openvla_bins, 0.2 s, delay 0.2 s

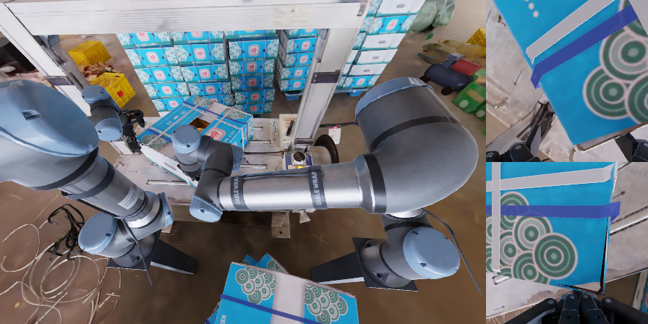R -206 68 722, -19 43 89, 86 50 -6, 0. L -536 -101 870, -8 43 90, 48 81 -34, 88. Camera 757, -4 -60 -80

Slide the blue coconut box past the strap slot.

126 133 123 127 126 128 0 127 132 126 128 128 128 255
